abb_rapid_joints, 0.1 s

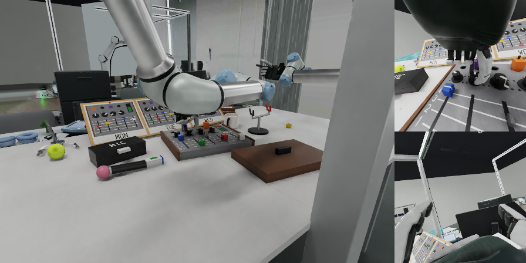R joints 85 -81 83 -190 -81 5, 771 -800 395, 59 71 37, 80 -53 -27, 94, tips 37 78 213, 34 190 206, 11 102 144, -14 105 142, -31 108 141. L joints -15 -168 -55 88 41 58, 522 -2 60, -1 0 -100, 95 31 0, 37, tips -30 96 212, -33 146 213, -14 98 148, 10 103 143, 26 109 141. Camera -361 557 398, 78 -54 -31, -57 -82 0
T_ROB_R: MoveAbsJ [85.4,-81.4,83.5,-190.3,-81.2,4.5], vmax, fine, tool0;
T_ROB_R: g_MoveTo 94.0;
T_ROB_R: Set_thumb [37.5,78.3,213.2];
T_ROB_R: Set_index [34.0,189.7,206.2];
T_ROB_R: Set_middle [10.9,102.3,144.2];
T_ROB_R: Set_ring [-14.0,104.6,142.2];
T_ROB_R: Set_little [-31.4,107.8,141.3];
T_ROB_L: MoveAbsJ [-15.3,-168.4,-55.1,88.4,41.0,58.4], vmax, fine, tool0;
T_ROB_L: g_MoveTo 36.9;
T_ROB_L: Set_thumb [-29.7,96.5,211.8];
T_ROB_L: Set_index [-32.5,146.1,213.4];
T_ROB_L: Set_middle [-14.4,97.7,147.9];
T_ROB_L: Set_ring [9.8,103.3,143.4];
T_ROB_L: Set_little [26.5,108.5,140.5];

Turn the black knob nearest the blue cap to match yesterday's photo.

T_ROB_L: MoveAbsJ [-15.3,-168.5,-55.0,88.2,40.8,58.6], vmax, fine, tool0;
T_ROB_L: g_MoveTo 44.1;
T_ROB_L: Set_index [-32.4,145.4,213.2];
